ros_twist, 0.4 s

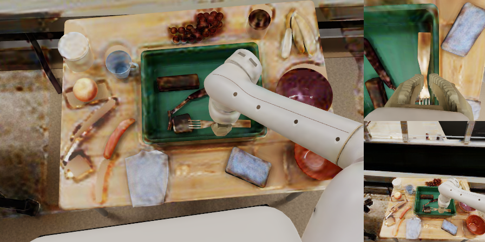R 489 -163 96, 0 0 -100, -99 13 0, 17. Camera 134 -12 1250, 31 -4 -95, -13 -99 0

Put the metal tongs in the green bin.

twist: {linear: {x: 0.038, y: -0.017, z: -0.025}, angular: {x: -0.02, y: 0.00, z: -0.02}}
gripper: {position: 0.000}
